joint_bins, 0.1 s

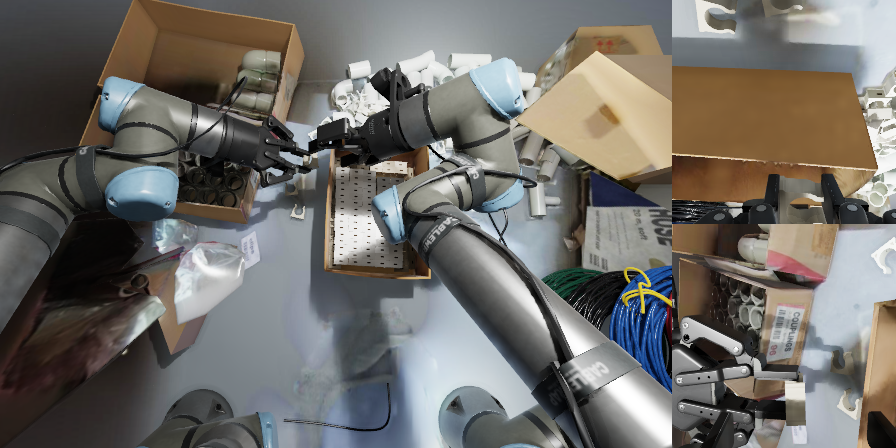R joints -65 -112 -106 -28 135 35, 556 18 188, 0 75 -66, 0 -66 -75, 88. L joints -80 -106 -107 -70 41 -74, 556 64 160, 0 -75 -66, 100 0 -1, 30. Camera 330 5 730, 17 -1 -99, -1 -100 1

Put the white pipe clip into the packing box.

128 128 128 128 128 128 255 126 129 128 129 128 125 0
